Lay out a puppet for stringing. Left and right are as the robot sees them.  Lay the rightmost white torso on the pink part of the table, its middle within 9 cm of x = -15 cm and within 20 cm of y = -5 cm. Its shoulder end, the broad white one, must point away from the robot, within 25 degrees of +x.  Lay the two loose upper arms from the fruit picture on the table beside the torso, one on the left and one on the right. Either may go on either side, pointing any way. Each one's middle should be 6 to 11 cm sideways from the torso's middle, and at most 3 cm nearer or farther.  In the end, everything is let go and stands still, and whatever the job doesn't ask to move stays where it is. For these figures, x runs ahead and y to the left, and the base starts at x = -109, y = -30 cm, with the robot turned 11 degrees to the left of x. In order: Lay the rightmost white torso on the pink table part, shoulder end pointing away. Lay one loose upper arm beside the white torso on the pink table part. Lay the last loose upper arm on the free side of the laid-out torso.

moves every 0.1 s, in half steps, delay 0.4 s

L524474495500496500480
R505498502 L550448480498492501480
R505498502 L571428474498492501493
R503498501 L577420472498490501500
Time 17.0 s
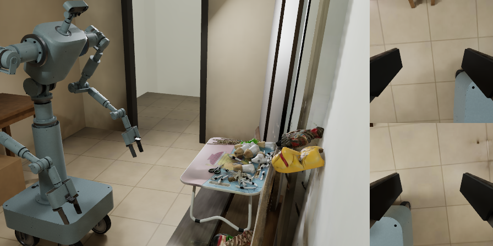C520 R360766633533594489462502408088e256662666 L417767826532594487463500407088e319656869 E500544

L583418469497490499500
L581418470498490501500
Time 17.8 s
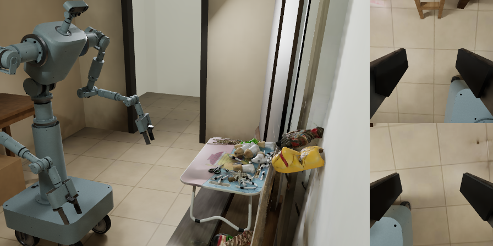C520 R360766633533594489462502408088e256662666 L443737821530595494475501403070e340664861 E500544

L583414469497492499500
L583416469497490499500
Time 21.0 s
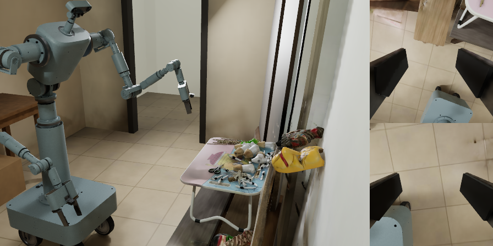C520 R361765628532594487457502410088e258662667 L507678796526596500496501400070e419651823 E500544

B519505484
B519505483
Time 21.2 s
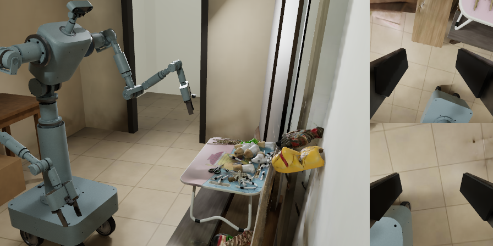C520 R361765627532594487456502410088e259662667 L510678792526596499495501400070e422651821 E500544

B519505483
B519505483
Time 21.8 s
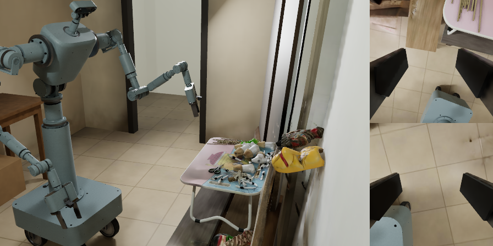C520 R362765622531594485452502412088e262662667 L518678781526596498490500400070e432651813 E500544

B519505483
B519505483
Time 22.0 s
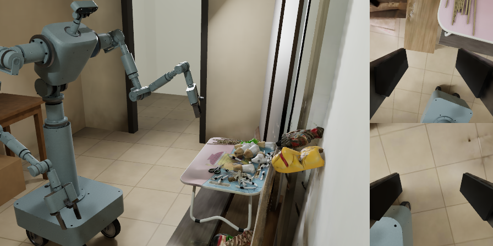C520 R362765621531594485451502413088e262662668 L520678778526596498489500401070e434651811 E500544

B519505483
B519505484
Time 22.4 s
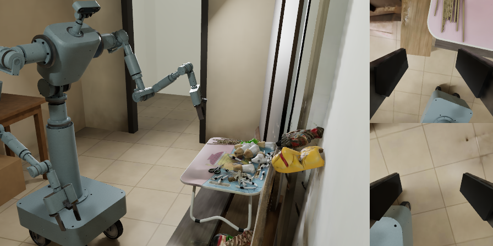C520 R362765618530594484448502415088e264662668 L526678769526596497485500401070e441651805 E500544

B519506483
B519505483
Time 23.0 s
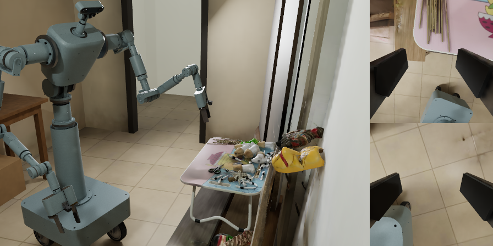C520 R362765614530594482444502417088e267662668 L533678757526596495481500402070e450651797 E500544

B519506483
B519506483
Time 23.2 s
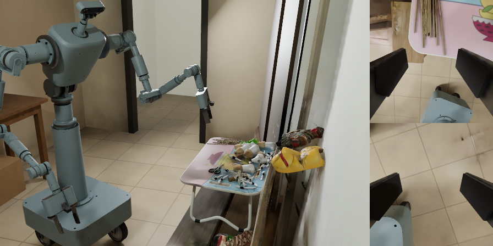C520 R362765612529594482442502418088e267662668 L535678752526597495479500402070e453651794 E500544

B519506484
B519505484
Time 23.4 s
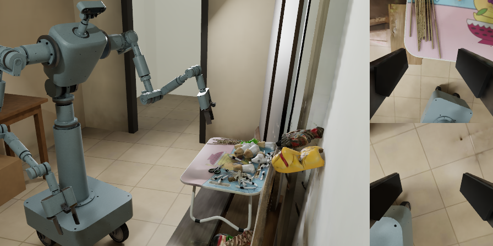C520 R362765611529594481441502419088e268662668 L537678748526597495477500403070e456651791 E500544

B519505484
B519505483
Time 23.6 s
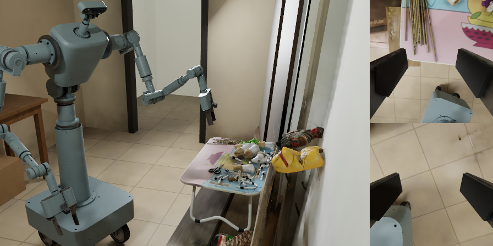C520 R362765609529594481440502420088e269662669 L540678744526597494476500403070e459651788 E500544

B519505483
B519505483
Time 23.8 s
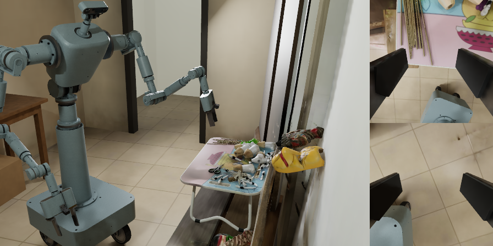C520 R362765608529594480439502421088e270662669 L541678741525597494475500403070e461651786 E500544

B519505483
B519504483
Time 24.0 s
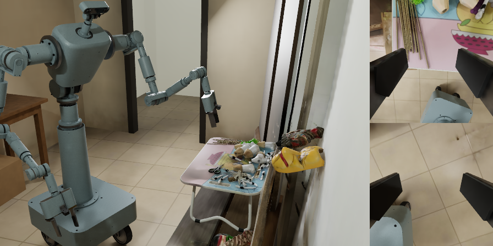C520 R362765607528594480437502422088e271662669 L544678735525597493473500404070e464651782 E500544

B519504483
B519504483
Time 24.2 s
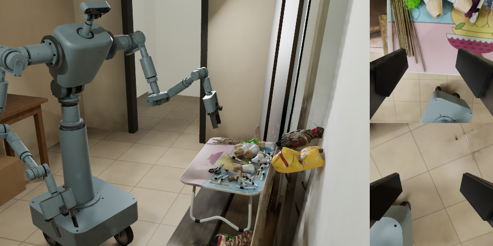C520 R361765605528594479436502423088e272662669 L546678731525597493471500404070e467651779 E500544

B519503483
B519503483
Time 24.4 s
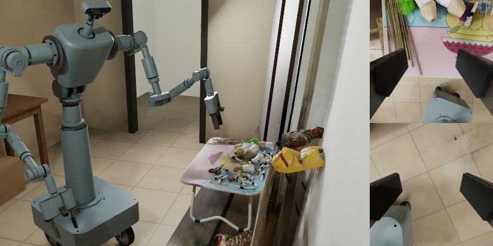C520 R361765604527594479435502424088e273662669 L547678727525597493470500405070e470651776 E500544

B519503484
B519503484
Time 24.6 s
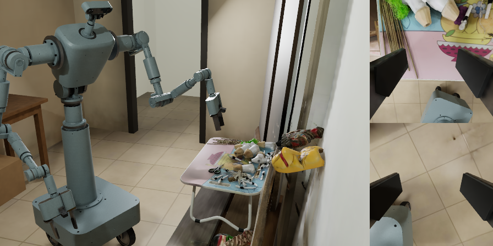C520 R361765603527594479434502425088e273662669 L549678724525597492469500405070e471651774 E500544

B519504484
B520504483
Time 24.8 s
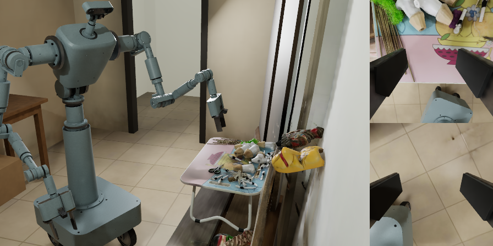C520 R361765602527594478433502426088e274662669 L550678719525597492467500406070e474651771 E500544

B520504483
B520503483
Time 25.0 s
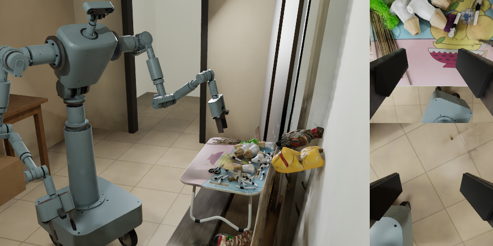C520 R361765600526594478431502427088e275662669 L552678714525597491465500406070e477651767 E500544

B520503483
B519503483
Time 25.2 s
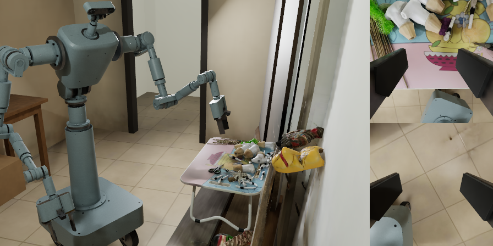C520 R360765599526594477430502429088e276662669 L554678709525597491464500407070e479651764 E500544

B519503483
B519504484
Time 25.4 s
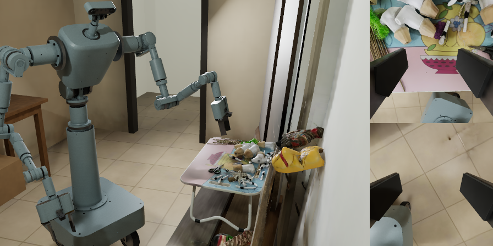C520 R360765598526594477429502429088e277662669 L555678706524597491463500407070e481651761 E500544

B519504484
B520504484
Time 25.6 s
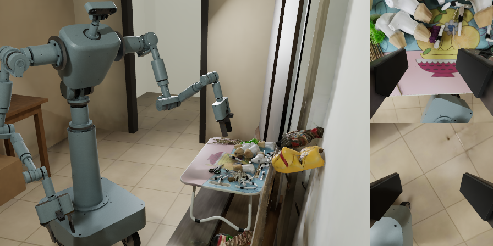C520 R360765596525594476428502431088e278662669 L556678701524597490461500408070e483651758 E500544

B520503483
B520503483
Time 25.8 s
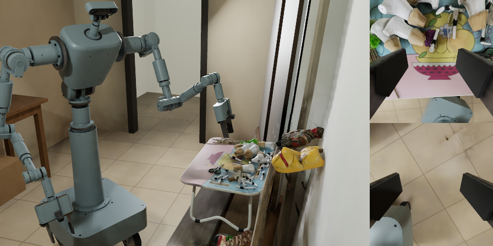C520 R359765594525594476427502432088e279662669 L558678695524597490459500409070e486651753 E500544

B515502488
B510501492
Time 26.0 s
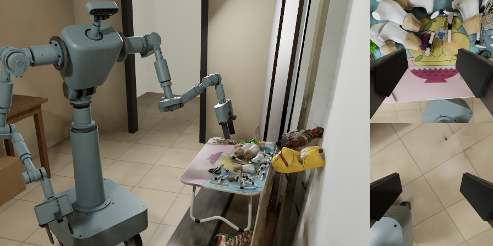C520 R359765593525594476426502433088e279662669 L559678691524597489458500409070e488651750 E500544

B505501496
hold
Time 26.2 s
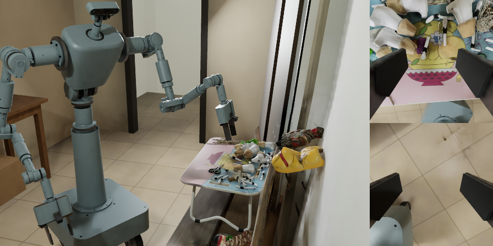C520 R359765592524594475425502434088e280662668 L561678686524597489456500410070e491651747 E500544

hold
hold
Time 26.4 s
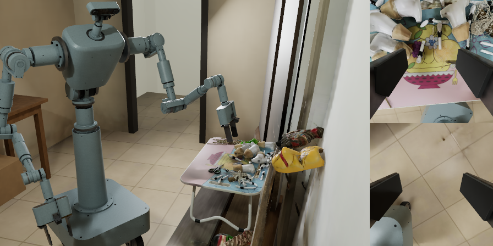C520 R358765590524594475424502435088e281662668 L561678683524597489455500411070e492651744 E500544

L502504494502498501500e502496494
L508516475500490503500e506490484
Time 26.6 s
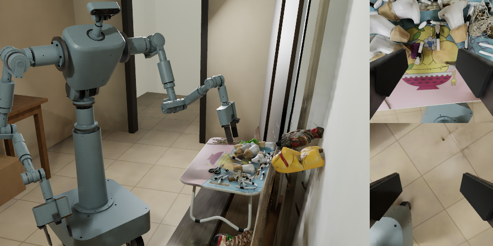C520 R358765590524594475424502435088e281662668 L561678682524597489455500411070e492651744 E500544

L512528452500482503500e509482471
L516538437502476504500e514472459
L516544429500472506500e516464451
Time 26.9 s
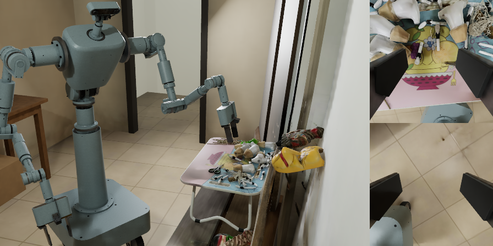C520 R358765590524594475424502435088e281662668 L561679682523597489456501410070e493650743 E500544

L514546430502470504500e515462449
L510544434503470503500e515460449
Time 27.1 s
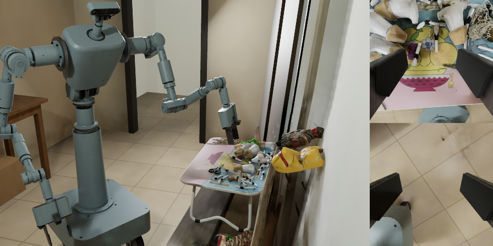C520 R358765590524594475424502435088e281662668 L563682677523597491462500407070e494648740 E500544

L506538444503474503500e513462455
L503528460502480501500e509470465
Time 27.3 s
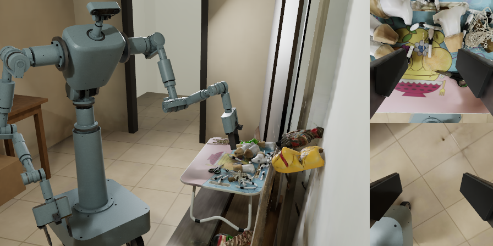C520 R358765590524594475424502435088e281662668 L565687670522597493472499404070e495645735 E500544

L503516476500490500500e504482480
L501506490e502492491
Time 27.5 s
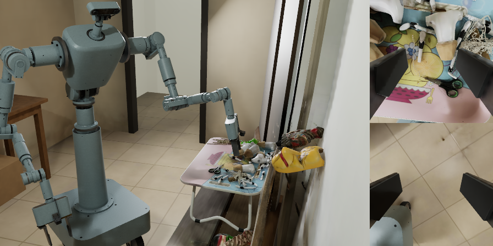C520 R358765590524594475424502435088e281662668 L566691665521598496481500402070e496642732 E500544

hold
hold
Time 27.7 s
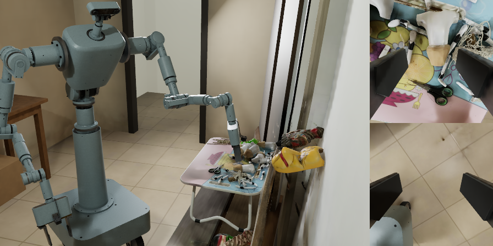C520 R358765590524594475424502435088e281662668 L566696659521598499492501400070e497638727 E500544

hold
hold
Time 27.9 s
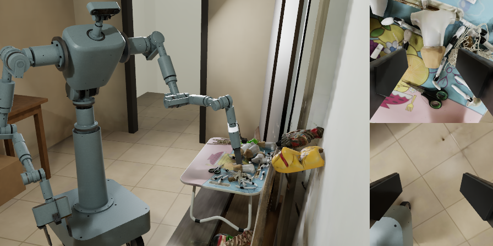C520 R358765590524594475424502435088e281662668 L567696657521598499493501400070e498637726 E500544

L504512498
L507524498
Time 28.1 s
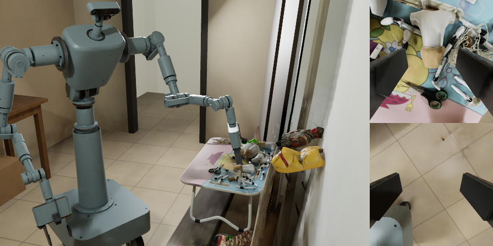C520 R358765590524594475424502435088e281662668 L567696657521598499493501400070e498637726 E500544

L508526499502502501500
L507522498
L506522500e516496509
L506526500e516498512
